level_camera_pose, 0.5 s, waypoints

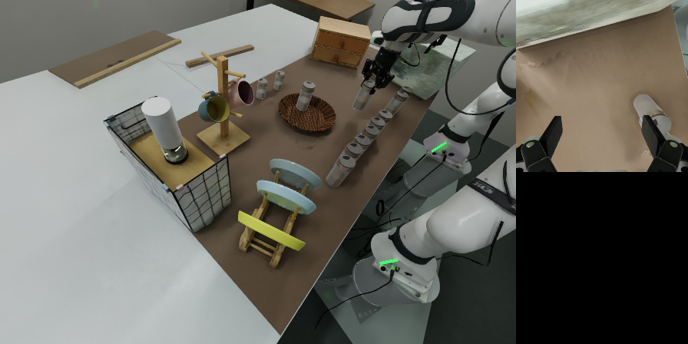R 820 376 1060, 0 100 0, 43 0 -91, 87. L 530 458 808, 0 100 -1, -35 1 94, 57. Camera 619, 9 81 58, 99 -11 0
R705594515500600500543500409087 L632615452500600499465501594057

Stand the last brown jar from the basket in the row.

R705594515500600500543500410087 L661623437501600501442500582017
